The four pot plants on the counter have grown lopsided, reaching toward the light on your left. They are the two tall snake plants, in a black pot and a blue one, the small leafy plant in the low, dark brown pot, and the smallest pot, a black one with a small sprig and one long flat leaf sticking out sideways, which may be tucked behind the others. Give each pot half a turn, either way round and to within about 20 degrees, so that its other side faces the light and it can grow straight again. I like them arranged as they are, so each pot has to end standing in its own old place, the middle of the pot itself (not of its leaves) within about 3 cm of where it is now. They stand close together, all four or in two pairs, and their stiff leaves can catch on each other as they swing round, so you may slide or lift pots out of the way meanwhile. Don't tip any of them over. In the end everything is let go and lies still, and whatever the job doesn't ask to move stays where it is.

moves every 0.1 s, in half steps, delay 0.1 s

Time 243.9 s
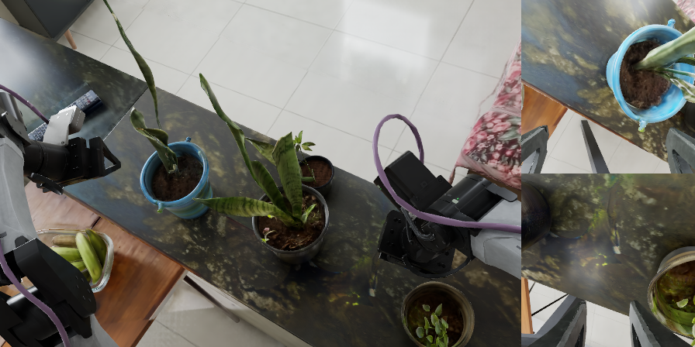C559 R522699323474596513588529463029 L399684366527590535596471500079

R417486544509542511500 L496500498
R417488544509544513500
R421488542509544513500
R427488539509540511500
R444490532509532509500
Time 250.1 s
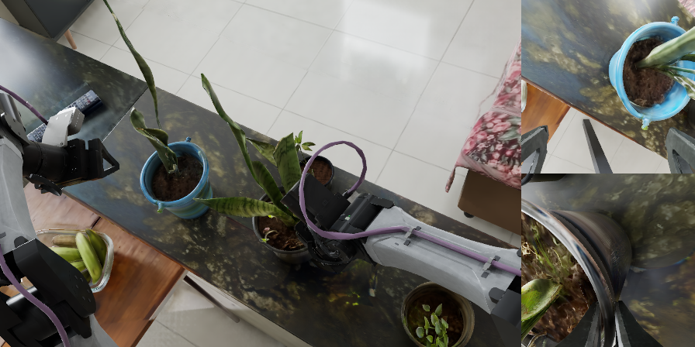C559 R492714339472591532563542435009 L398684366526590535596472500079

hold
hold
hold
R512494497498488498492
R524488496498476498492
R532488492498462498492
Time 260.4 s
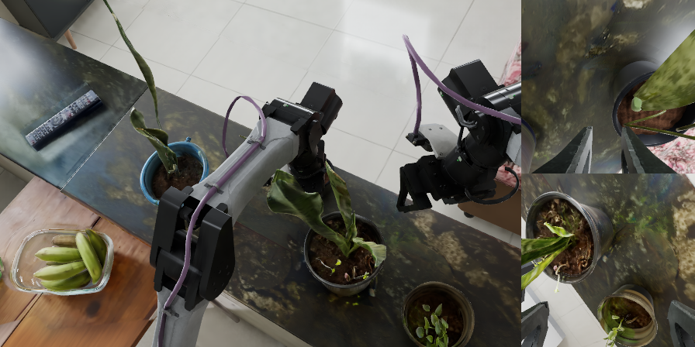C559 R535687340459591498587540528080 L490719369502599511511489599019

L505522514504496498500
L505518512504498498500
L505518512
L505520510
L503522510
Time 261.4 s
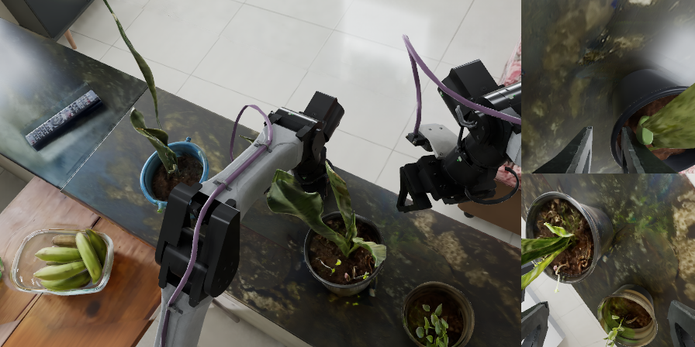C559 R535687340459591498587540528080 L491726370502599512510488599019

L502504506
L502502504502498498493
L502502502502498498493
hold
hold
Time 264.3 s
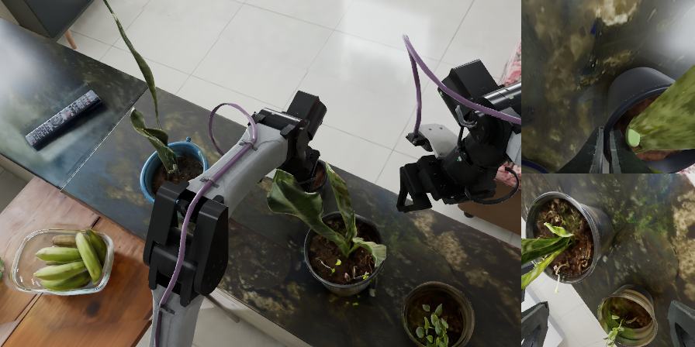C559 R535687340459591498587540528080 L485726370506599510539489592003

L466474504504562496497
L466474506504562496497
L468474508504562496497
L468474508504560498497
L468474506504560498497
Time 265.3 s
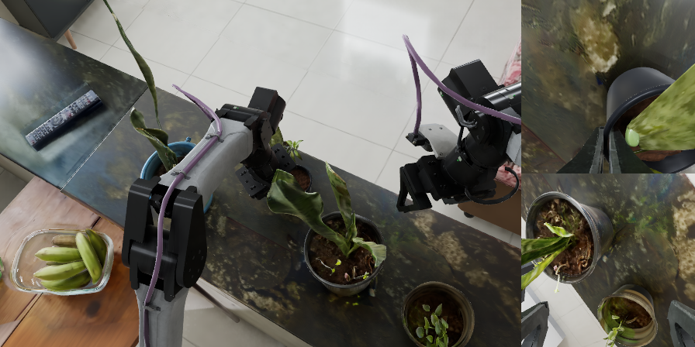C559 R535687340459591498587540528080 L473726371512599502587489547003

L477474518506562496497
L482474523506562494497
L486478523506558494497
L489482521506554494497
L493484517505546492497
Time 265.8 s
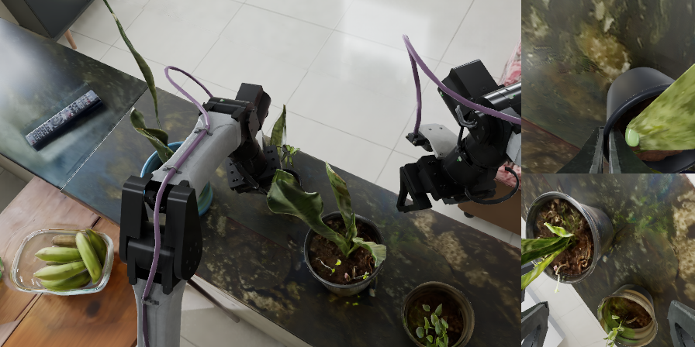C559 R535687340459591498587540528080 L467726372511599497598490517003

L499490514504534494497
L501496512504522494497
L505498510504514494497
L505498510504508494497
L505498510502506494497
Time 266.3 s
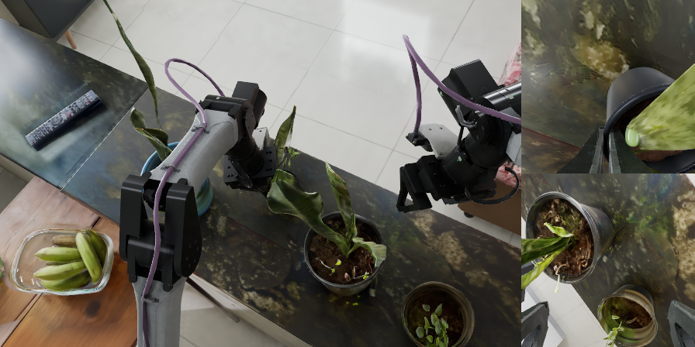C559 R535687340459591498587540528080 L466726373511599496599489502003

L505498510502506494497
L505498510502504494497
L505498508502504494497
L505498508502504494497
L505498508502504496497
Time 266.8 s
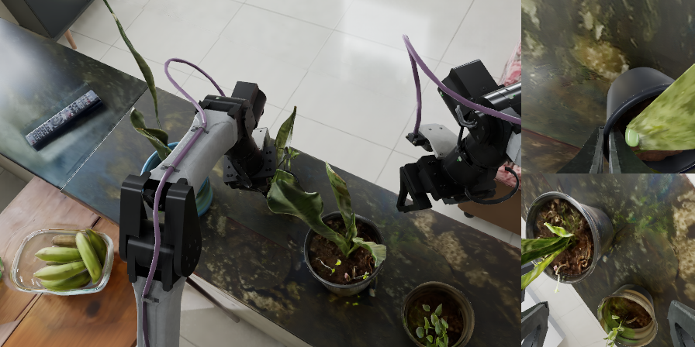C559 R535687340459591498587540528080 L466726373512599496599488501003

L505498508
L505498508
L504498506
L502498504
hold
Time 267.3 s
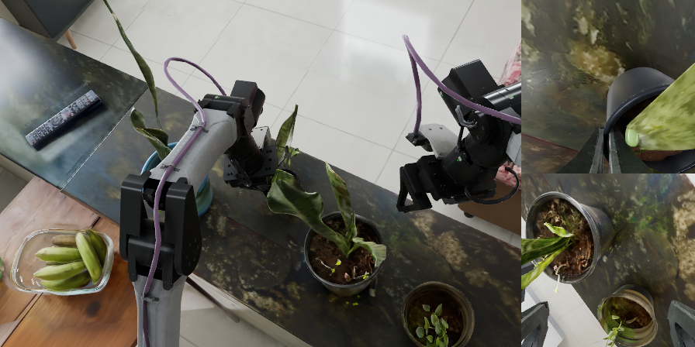C559 R535687340459591498587540528080 L466726374513599496599487499003

hold
hold
L500498502502500500516
L500498500502500500516
L500498500502500500512
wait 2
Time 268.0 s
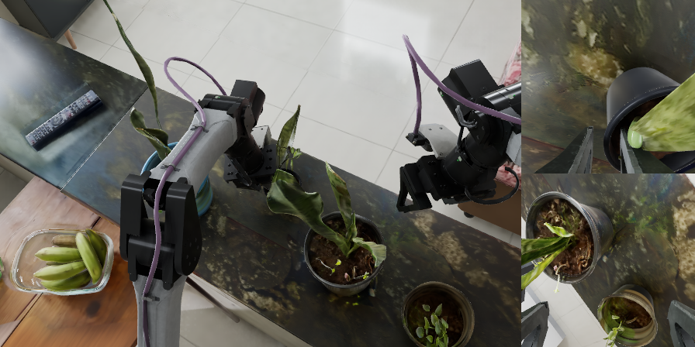C559 R535687340459591498587540528080 L467726374514599497599486499018

hold
L496474496
L492450499
L486408499
L480368501
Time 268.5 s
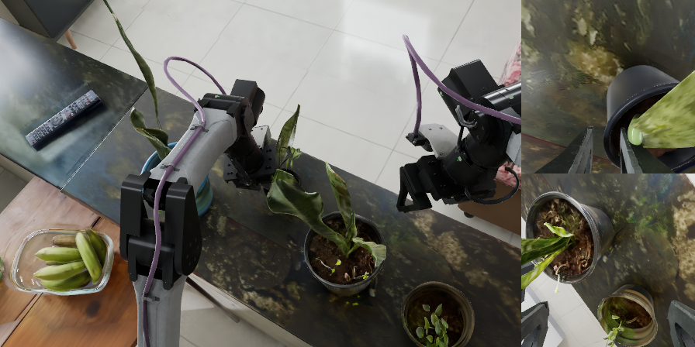C559 R535687340459591498587540528080 L467724374514599497599486499018

L481386489500484504500
L484424469496470506500
L487464451493456511500
L493474456499448512500
L496472472507444512500
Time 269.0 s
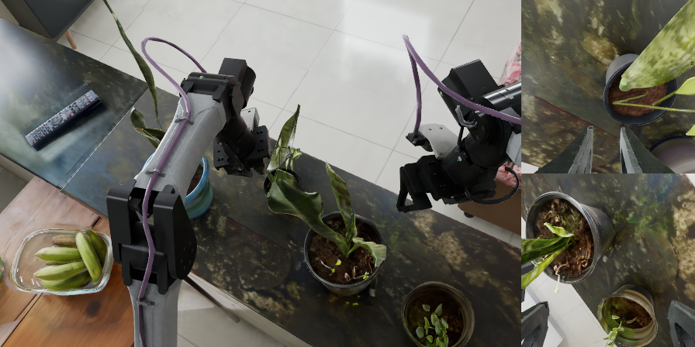C559 R535687340459591498587540528080 L465711373513599498599488511018

L503466488515442511500
L504466498519440511500
L500470500521438511500
L500474498521438511500
L500476498521438511500
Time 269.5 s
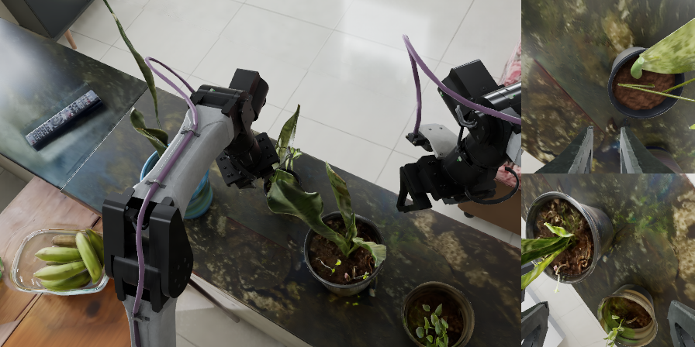C559 R535687340459591498587540528080 L466710368506600503592493538018

L502474500523438508500
L502474500525438508500
L502476498527440508500
L502476496527440508500
L503476492526438506500
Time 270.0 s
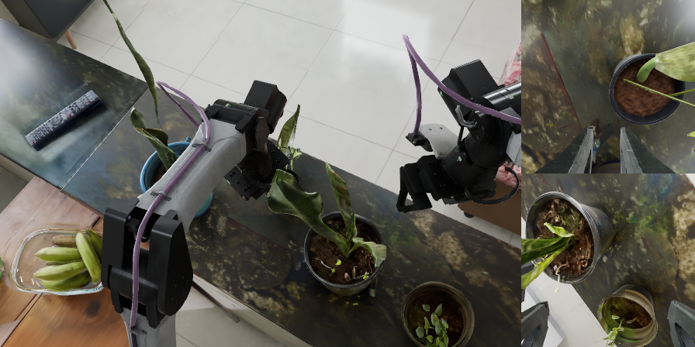C559 R535687340459591498587540528080 L469711365497599512574494567018

L503478490528438506500
L498488496524450506500
L492496507520464505500
L489500513516476503500
L487502513512482503500
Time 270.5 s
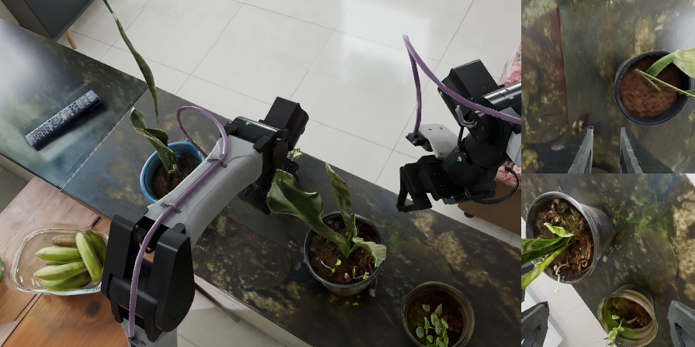C559 R535687340459591498587540528080 L472712361490598518556490582018

L487500513510486503500
L489502511510490503500
L489506509508490505500
L486510507506490506500
L488504507506492506500
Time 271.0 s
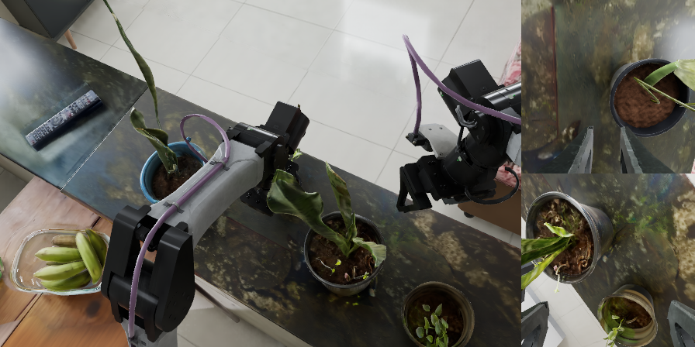C559 R535687340459591498587540528080 L472715363490597522551486585018

L488502505504494506500
L488500503504494506500
L488500503504494506500
L488500501502494506500
L488498501502496506500
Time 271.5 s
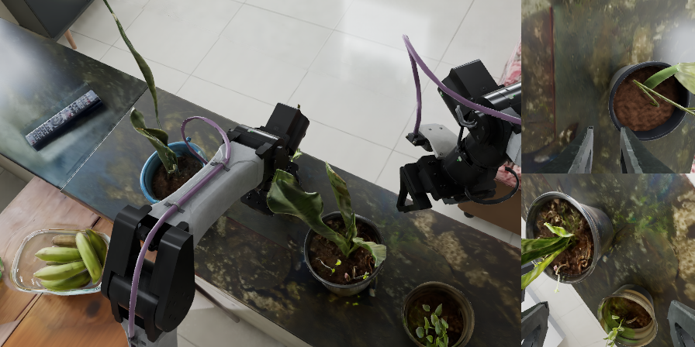C559 R535687340459591498587540528080 L471716363489597523550485586018

L490496501502496504500
L494498500
L496498500
hold
hold
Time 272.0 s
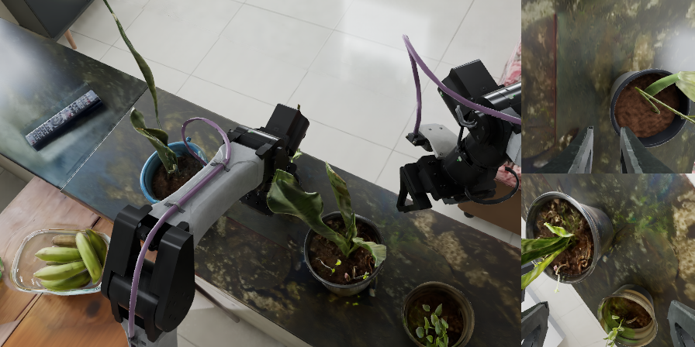C559 R535687340459591498587540528080 L470716363487596524548485586018

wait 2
L500510506500504500505
L501524510500506500505
L499534514500508500500
L499540514498510500500
L497540514498510500500
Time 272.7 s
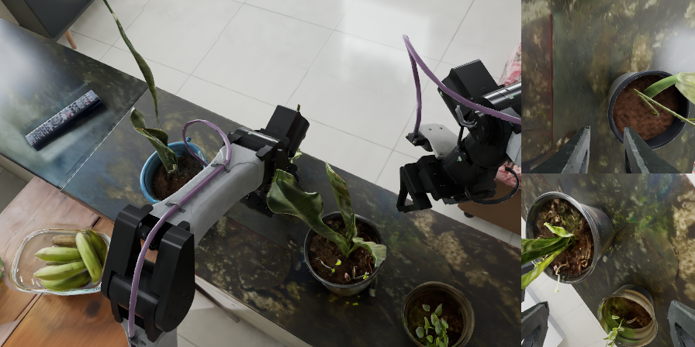C559 R535687340459591498587540528080 L470717364487596525549484586022

L499540510496508500500
L500538506496508500500
L502536504496506500500
L500536502496506500500
L500536502496504500500
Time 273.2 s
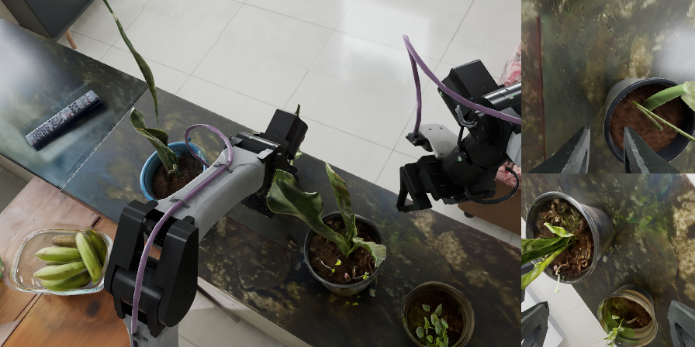C559 R535687340459591498587540528080 L470721366488596526551484585022

L500534502496504500500
L500528502494504500500
L500522502494504500500
L500520500494504500500
L500516502496504500500
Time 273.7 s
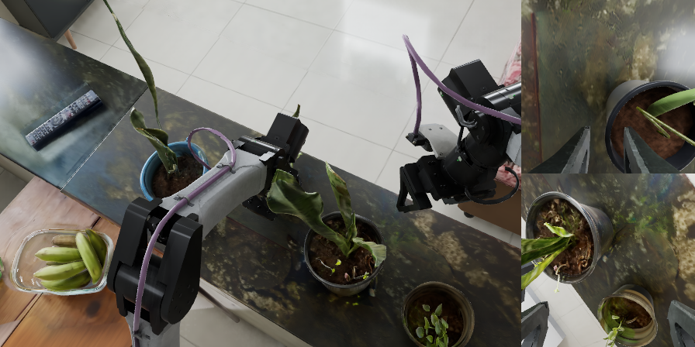C559 R535687340459591498587540528080 L470724366487596526551484585022

L500514502
L500512502496504500492
L502508500498502498492
L504502502500502498495
L504500502
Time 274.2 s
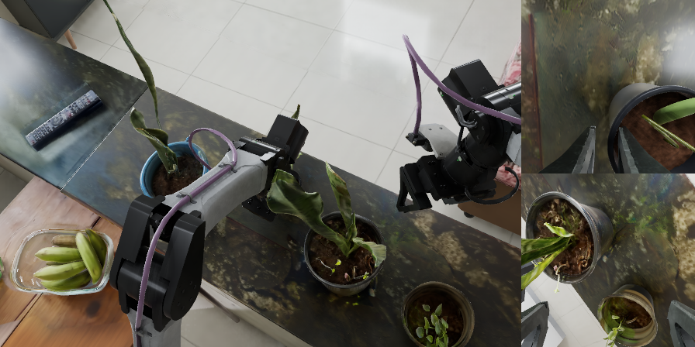C559 R535687340459591498587540528080 L470726366487596525552486584015

hold
hold
L502500500500500498485
L502500500500500500485
L500500496498500500494
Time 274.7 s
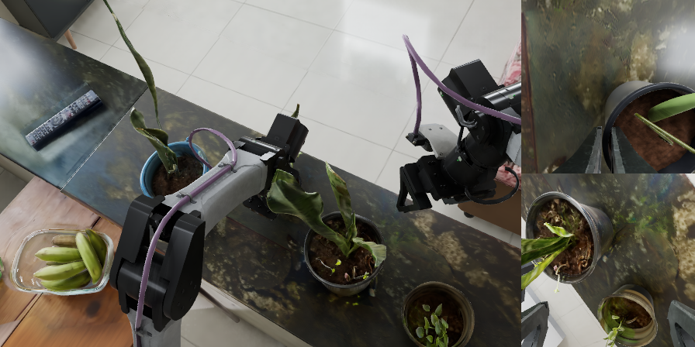C559 R535687340459591498587540528080 L470726367488596526552484584006

L498500496498500502495
hold
hold
hold
hold
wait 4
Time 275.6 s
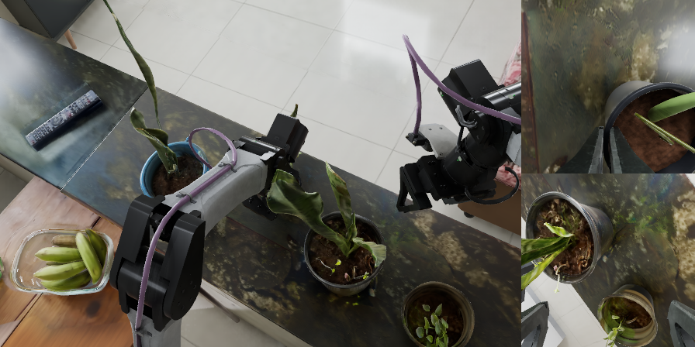C559 R535687340459591498587540528080 L470726367488596525552484584004

L502486504500516500496
L505472512500532500496
L507472516500544500496
L510474523502552498496
L514476531506554496496
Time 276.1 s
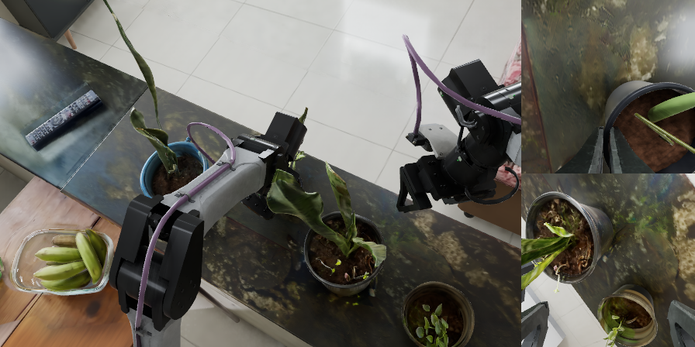C559 R535687340459591498587540528080 L470725366490597523564489576004

L516478533508556493496
L520478535508558493496
L525480536509560491496
L527480540509560491496
L529480544511560491496
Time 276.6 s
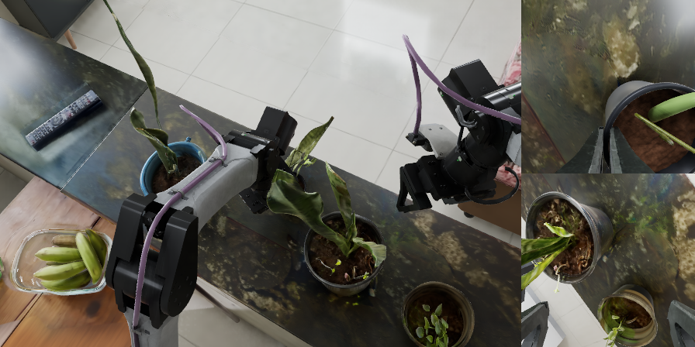C559 R535687340459591498587540528080 L470725368497598521585491552004

L529480548511560489496
L531480548511560489496
L531480546511560489496
L531480544511558491496
L533480540509558491496
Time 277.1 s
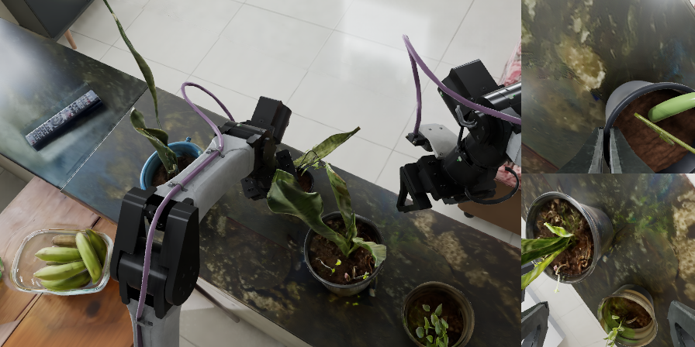C559 R535687340459591498587540528080 L473725373507598520597489520004

L533480538509560491496
L533480536509560489496
L530480534507560489496
L532480534507558489496
L534480532507558489496
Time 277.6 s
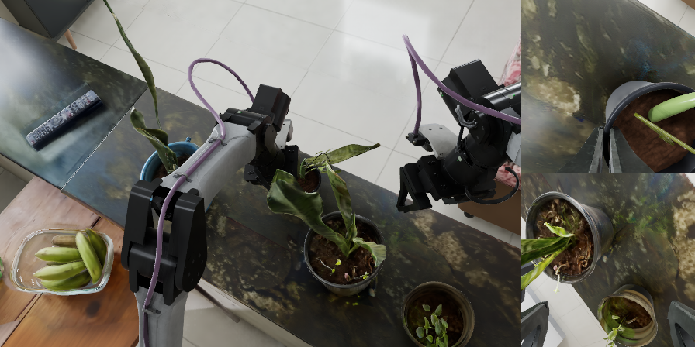C559 R535687340459591498587540528080 L477725378515598516598488486004

L536480528507560489496
L538480525505560490496
L529480520505544490496
L527484516505538490496
L523486510503534490496
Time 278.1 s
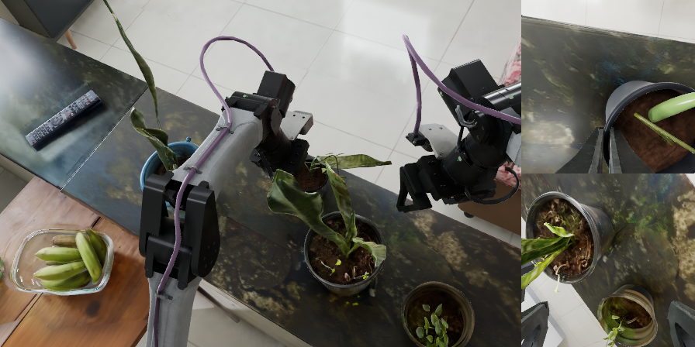C559 R535687340459591498587540528080 L482725383520597510588487455004

L525488516505534490496
L525490514505528490496
L519496509503518490496
L517500507503512490496
L515504507503506490496
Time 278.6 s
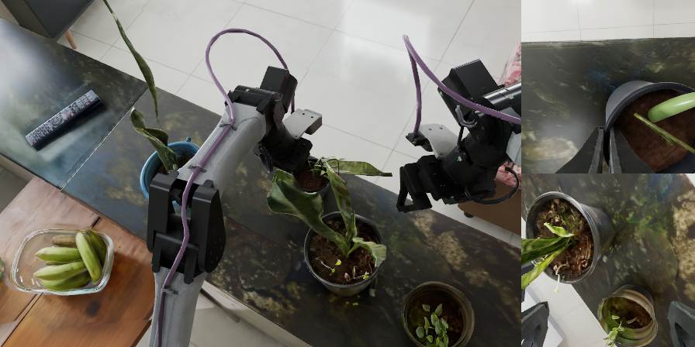C559 R535687340459591498587540528080 L484725384522597507580486442004

L515504507503504490496
L513504507501502492496
L512504505501502492496
L512504505501502492496
L512504505501502492496
L512504505501502492496
L510504505501502492496
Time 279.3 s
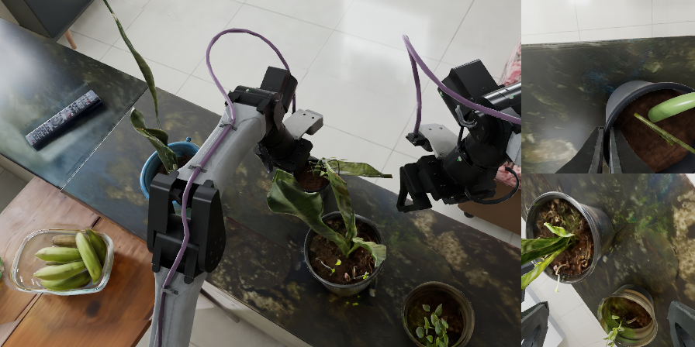C559 R535687340459591498587540528080 L484726384523597507579486441004

L508502505502502494496
L504502504
hold
hold
hold
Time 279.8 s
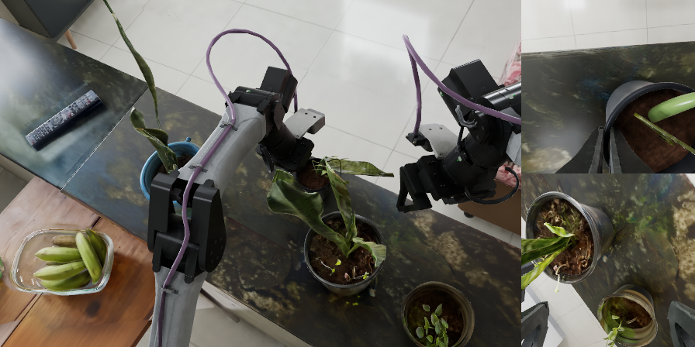C559 R535687340459591498587540528080 L485726384526596507578483440004

hold
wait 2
L498502500500498502519
L498502500500498502519
L498502500500498502514
hold
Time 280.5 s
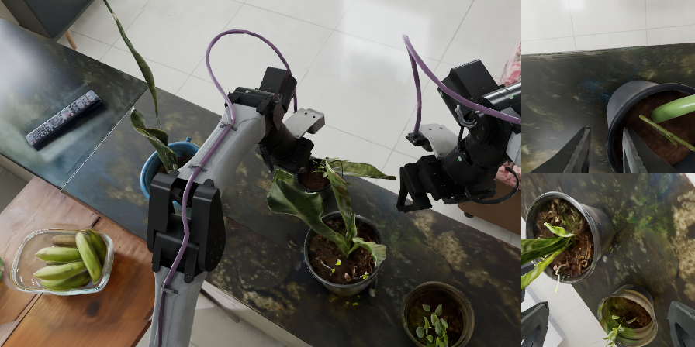C559 R535687340459591498587540528080 L485726385527596507578483440021

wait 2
L492476499
L488452497
L480410499
L474372504
L481372481503512492506
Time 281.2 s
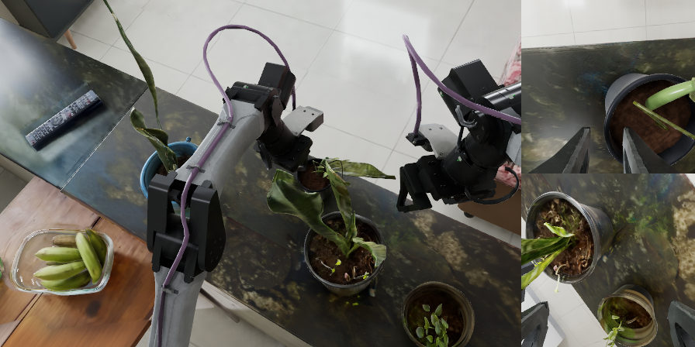C559 R535687340459591498587540528080 L485720385526596507578483440021

L486402445497524486506
L500436408491536481500
L519428402494540472500
L525422434504532472500
L534420441510532467500
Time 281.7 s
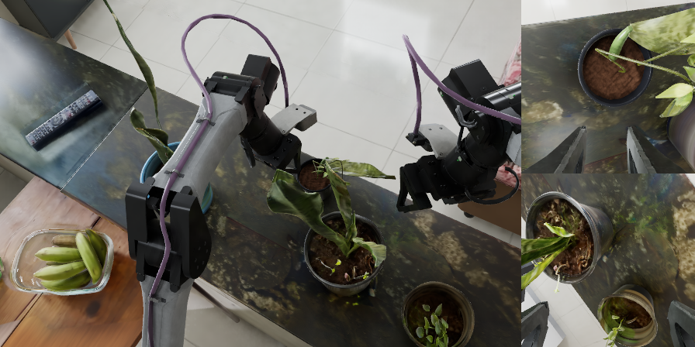C559 R535687340459591498587540528080 L482710374533594498569475432027

L541430433510534465500
L540442435508530469500
L544438437510532467500
L550438440514530465500
L548440439512530467500
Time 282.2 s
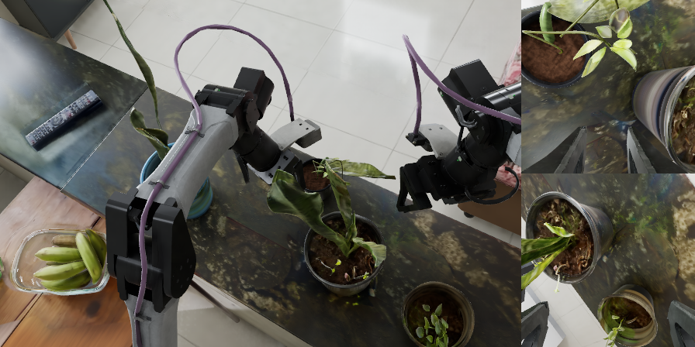C559 R535687340459591498587540528080 L486705362545589490554464424027

L541442455512524471500
L538456471512518477500
L533472480513512481500
L529480482511510483500
L529478486511508483500
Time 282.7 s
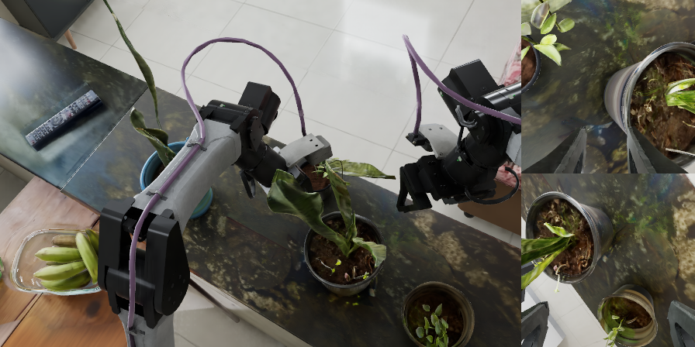C559 R535687340459591498587540528080 L491705353551585485543460419027

L528470492513508485500
L526466494513506485500
L526464492511506485500
L523466490511506485500
L521466490509506485500
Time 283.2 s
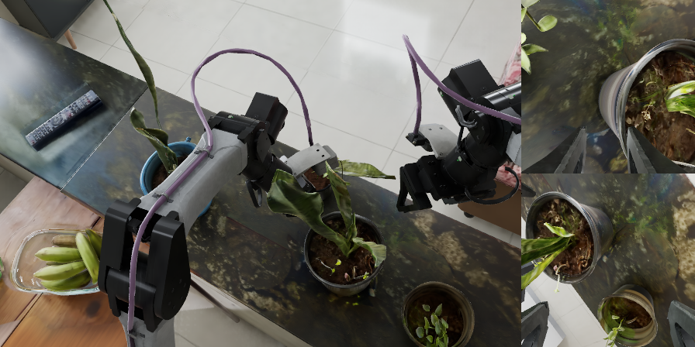C559 R535687340459591498587540528080 L493708351553584485540460418027

L520462495509504487500
L518458499509504487500
L516458499509504487500
L514458497509502489500
L514458497507502489500
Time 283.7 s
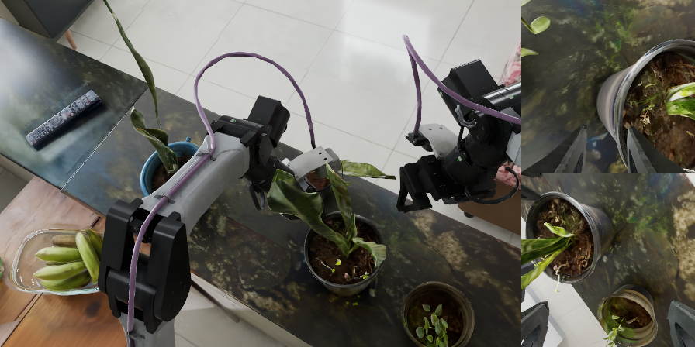C559 R535687340459591498587540528080 L494709351553583485539460417027

L514456497507502489500
L512460499507502489500
L510474499504502494500
L506488502
L502498502
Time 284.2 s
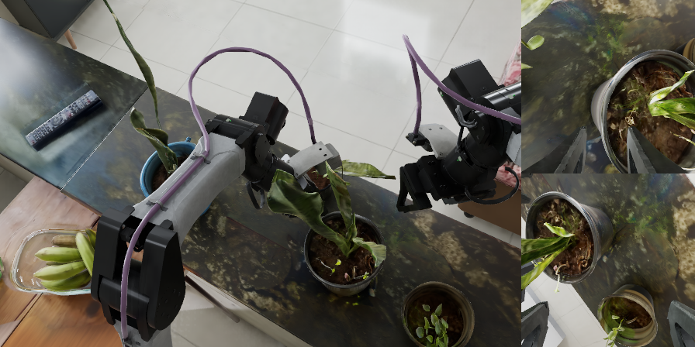C559 R535687340459591498587540528080 L495704350557581487536461415027

hold
hold
L498504502
L498504502
L498506500
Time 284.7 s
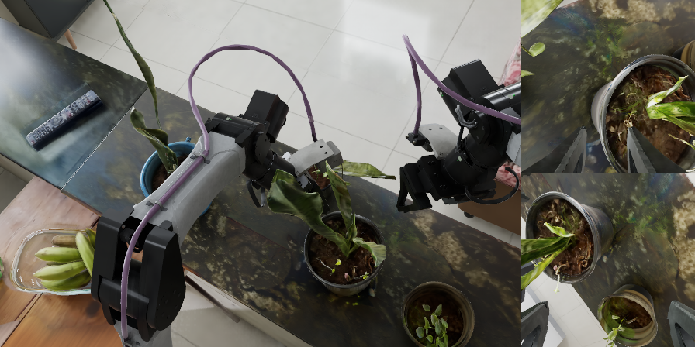C559 R535687340459591498587540528080 L496703351558581488536462415027

L498508498
L498508498
L498508498
L500508498
L500508500
L500508500
L498506500
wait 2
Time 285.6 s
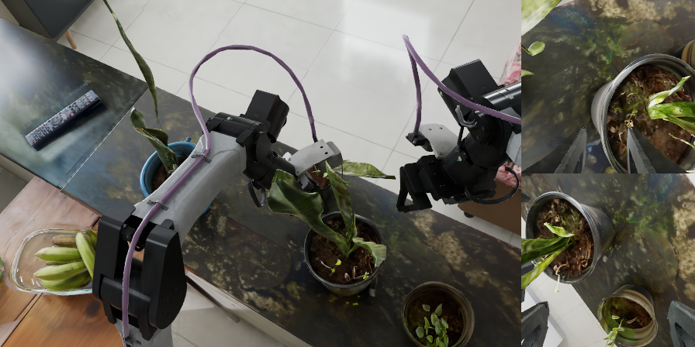C559 R535687340459591498587540528080 L496704351557581487536461415027

hold
L506514498
L510524495
L514536493
L515540491
L514534497
L510528501
